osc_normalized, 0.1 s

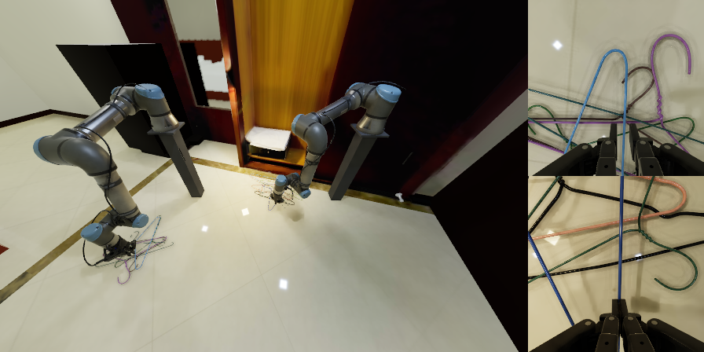R -114 -91 43, 10 3 -99, -51 -85 -8, 3. L -559 846 77, 1 0 -100, -61 79 -1, 17. Camera -891 -8 1075, 73 2 -68, 3 -100 0

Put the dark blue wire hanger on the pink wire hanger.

[-0.004, -0.001, 0.004, 0.000, 0.000, 0.000, 1.00, 0.000, 0.000, 0.000, 0.000, 0.000, 0.000, 0.60]
